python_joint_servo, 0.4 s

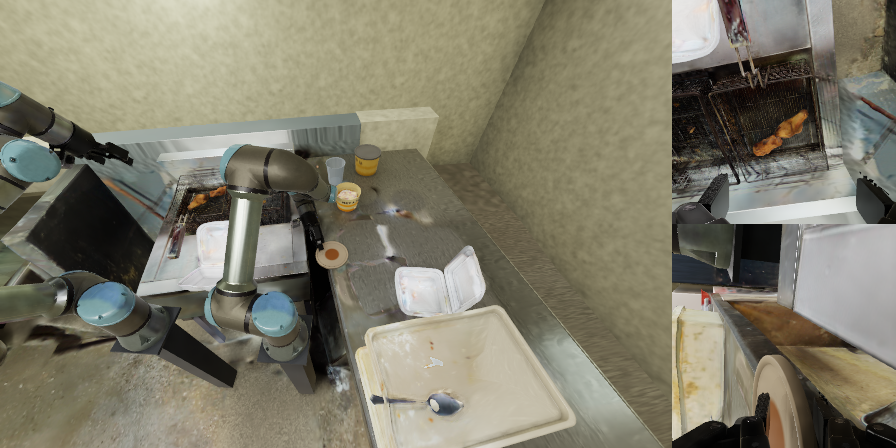R joints 80 -47 95 -74 -124 76, 381 -325 4, -84 -42 -35, 32 16 -94, 34. L joints 72 -127 111 -103 -81 -15, 372 311 434, 50 1 -87, -2 100 0, 87. Camera -270 -431 898, 67 4 -74, 6 -100 0
right.servo_j([1.404, -0.817, 1.661, -1.283, -2.158, 1.331])
right.gripper.move(0.034)
left.servo_j([1.263, -2.219, 1.940, -1.798, -1.417, -0.269])
left.gripper.move(0.087)

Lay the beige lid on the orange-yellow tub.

right.servo_j([1.404, -0.830, 1.662, -1.274, -2.158, 1.329])
right.gripper.move(0.000)
